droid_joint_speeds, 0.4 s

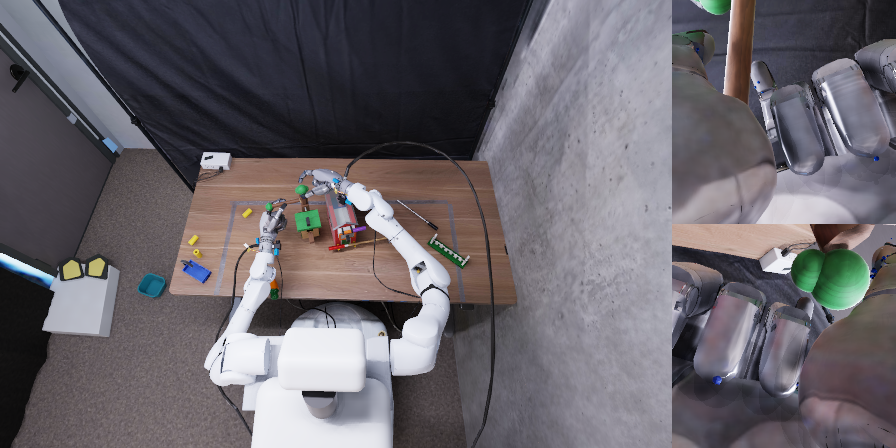R joints -9 -27 -49 -89 -1 -11 24, 640 118 303, -11 70 -70, -99 -16 0, 55, tips -64 -130 236, -60 -196 236, -28 -145 135, -6 -146 132, 13 -153 122. L joints 63 29 16 -101 -50 -11 12, 602 196 256, 49 -78 39, 79 22 -57, 31, tips -71 146 217, -70 187 218, -37 152 123, -16 154 122, 3 162 113. Camera -103 -32 1455, 46 2 -89, 1 -100 -2

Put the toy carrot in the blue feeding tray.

[0.00, -0.06, 0.03, -0.05, 0.03, -0.01, 0.03, 0.39, 0.000, 0.000, 0.000, 0.000, 0.000, 0.000, 0.000, 0.000, 0.000, 0.000, 0.000, 0.000, 0.000, 0.000, 0.000, 0.07, 0.01, -0.01, 0.00, 0.00, -0.06, -0.03, 0.63, 0.000, 0.000, 0.000, 0.000, 0.000, 0.000, 0.000, 0.000, 0.000, 0.000, 0.000, 0.000, 0.000, 0.000, 0.000]
